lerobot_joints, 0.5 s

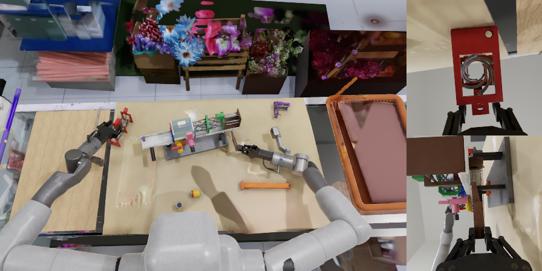R joints 55 67 -89 -76 128 46 54, 443 -199 65, 32 95 -1, 1 -2 -100, 14. L joints -104 80 120 -101 91 -14 0, 556 322 96, 80 -31 -51, 37 93 1, 42. Camera 41 -40 1125, 40 -1 -92, -3 -100 -1
{"right_j1.pos": 54.7, "right_j2.pos": 67.1, "right_j3.pos": -88.8, "right_j4.pos": -76.2, "right_j5.pos": 127.5, "right_j6.pos": 46.3, "right_j7.pos": 54.4, "right_grip.pos": 20, "left_j1.pos": -104.5, "left_j2.pos": 80.5, "left_j3.pos": 120.4, "left_j4.pos": -101.2, "left_j5.pos": 91.4, "left_j6.pos": -13.9, "left_j7.pos": 0.4, "left_grip.pos": 59}

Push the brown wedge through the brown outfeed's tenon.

{"right_j1.pos": 55.6, "right_j2.pos": 65.0, "right_j3.pos": -88.5, "right_j4.pos": -73.7, "right_j5.pos": 127.8, "right_j6.pos": 47.4, "right_j7.pos": 53.9, "right_grip.pos": 0, "left_j1.pos": -104.5, "left_j2.pos": 80.5, "left_j3.pos": 120.4, "left_j4.pos": -101.2, "left_j5.pos": 91.4, "left_j6.pos": -13.9, "left_j7.pos": 0.4, "left_grip.pos": 59}
